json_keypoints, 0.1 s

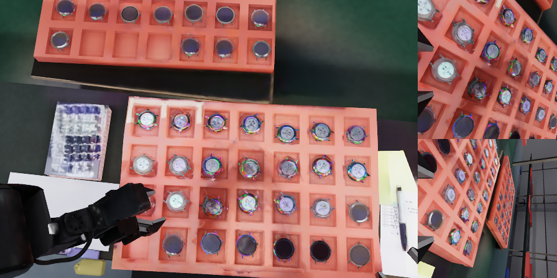R 207 -323 156, 75 60 -29, 63 -78 0, 69. L 261 138 137, 29 -54 -79, -87 -49 1, 49. Camera 212 23 948, 24 2 -97, 10 -99 0
{"right": {"points": [117.2, -395.4, 190.5, 178.6, -288.4, 156.2, 234.6, -357.8, 156.1]}, "left": {"points": [225.9, 203.2, 231.1, 231.0, 121.4, 136.9, 291.2, 155.0, 136.2]}}

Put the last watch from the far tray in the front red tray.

{"right": {"points": [117.2, -395.4, 190.6, 178.5, -288.2, 156.3, 234.9, -358.1, 156.2]}, "left": {"points": [254.6, 225.2, 234.5, 263.0, 143.8, 140.3, 321.6, 178.5, 140.2]}}
